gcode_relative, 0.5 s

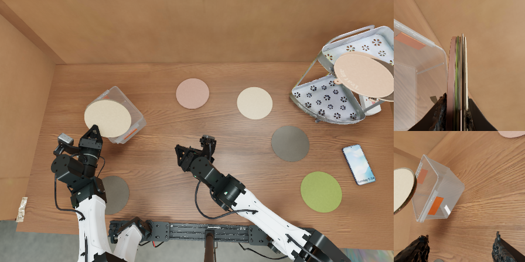R 295 85 189, 63 61 -49, 2 -64 -77, 51. L 352 398 237, 96 9 -27, 28 -49 83, 15. Camera 152 -10 945, 27 7 -96, 3 -100 -6

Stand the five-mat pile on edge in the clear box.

T1 G91 G1 X0.0 Y0.0 Z0.0 A0.0 B0.0 C0.0 S50.6
T2 G91 G1 X42.5 Y-22.7 Z12.6 A17.8 B4.2 C7.3 S0.0
